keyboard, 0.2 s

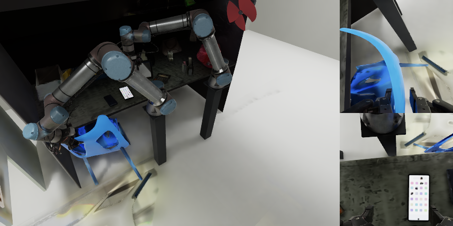R -283 717 1203, 0 100 0, -88 0 -47, 88. L -546 880 684, 27 83 48, 29 41 -87, 32. Camera 917, 0 69 72, 100 0 0

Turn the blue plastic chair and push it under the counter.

L> d3 w7 q2 x11
